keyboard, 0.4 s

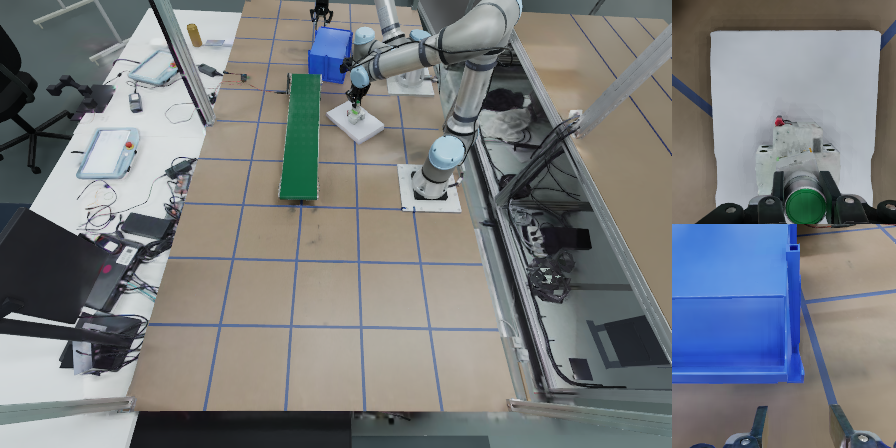R -52 948 1832, -8 65 -76, -99 3 13, 44. L 137 924 1157, 0 100 0, 76 -1 65, 27. Camera 1035, 4 88 48, 100 -4 0

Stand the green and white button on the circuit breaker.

R> x1 L> f1 z34
